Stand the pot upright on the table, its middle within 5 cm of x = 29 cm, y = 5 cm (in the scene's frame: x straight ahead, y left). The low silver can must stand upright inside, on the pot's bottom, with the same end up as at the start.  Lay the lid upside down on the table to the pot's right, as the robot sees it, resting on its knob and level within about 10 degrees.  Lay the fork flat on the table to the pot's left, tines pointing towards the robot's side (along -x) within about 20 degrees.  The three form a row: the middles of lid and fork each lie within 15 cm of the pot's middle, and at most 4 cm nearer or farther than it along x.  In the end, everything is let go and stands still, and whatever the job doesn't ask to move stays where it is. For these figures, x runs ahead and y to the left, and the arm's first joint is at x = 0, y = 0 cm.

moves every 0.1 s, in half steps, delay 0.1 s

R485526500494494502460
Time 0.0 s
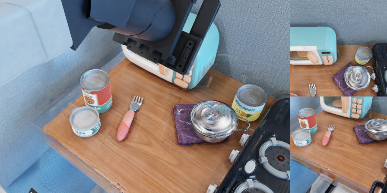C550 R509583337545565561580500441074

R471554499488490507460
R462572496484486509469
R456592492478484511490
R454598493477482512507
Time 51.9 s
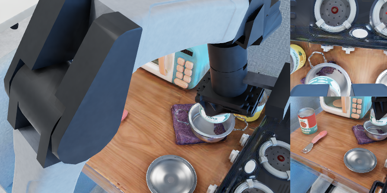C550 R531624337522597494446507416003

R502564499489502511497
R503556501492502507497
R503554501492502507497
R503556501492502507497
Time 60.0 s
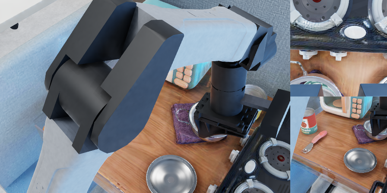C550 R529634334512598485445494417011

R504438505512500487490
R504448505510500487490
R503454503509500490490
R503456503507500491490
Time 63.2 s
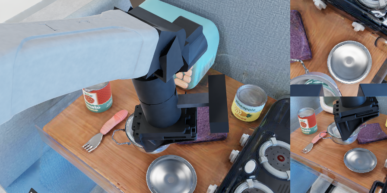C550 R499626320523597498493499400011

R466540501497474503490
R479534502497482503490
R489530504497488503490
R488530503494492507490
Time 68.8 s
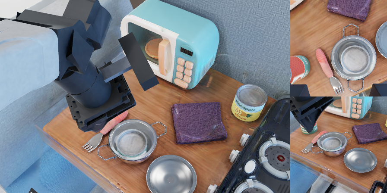C550 R475620331527592528539516409028

R493456516517498493500
R497456514517498493500
R503456512515500494500
R506460510515502494500
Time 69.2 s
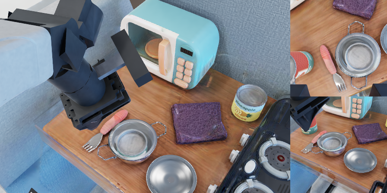C550 R473619332526592529542517411028

R509460511515504494500
R509460511515504494500
R508460510515504494500
R506464510513504495500
R508474510509504496500
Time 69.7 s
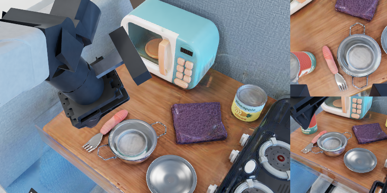C550 R473617332527590533542520412028

R507484508505504496500
R505492502
R504496500
hold
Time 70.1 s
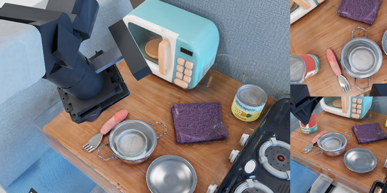C550 R474615333528589535541521411028

hold
hold
hold
hold
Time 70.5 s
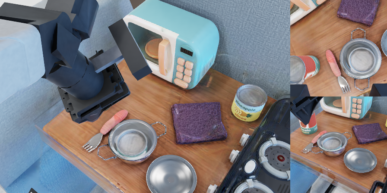C550 R474615333529589535541521411028

hold
hold
hold
hold
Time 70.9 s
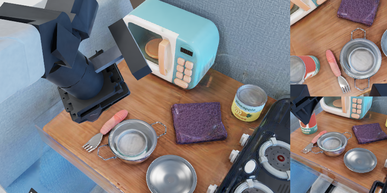C550 R474615333529589535541521411028

hold
hold
hold
hold
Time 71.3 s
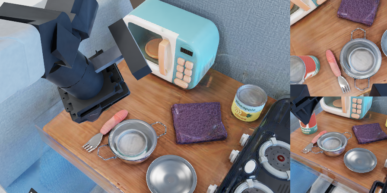C550 R474615333529589535541521411028

hold
hold
hold
hold
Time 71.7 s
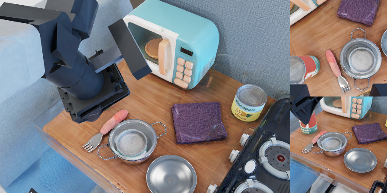C550 R474615333529589535541521411028

done
